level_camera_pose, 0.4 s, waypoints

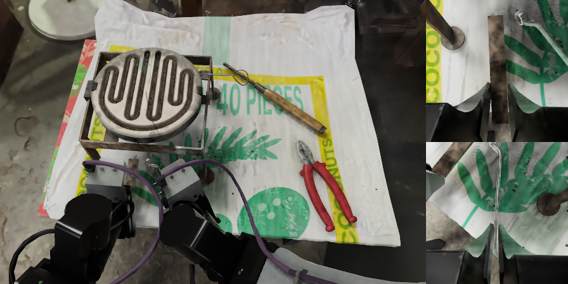R -51 589 148, -46 56 69, 84 0 55, 6. L -165 600 161, 6 58 81, 100 0 -8, 21. Camera 646, 2 90 44, 100 -2 0
R487647287454556569584500555006 L459650290506558581600500492021

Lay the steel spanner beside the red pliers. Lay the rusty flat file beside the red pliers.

R510639273453578541574508567000 L459650290506558581600500492000
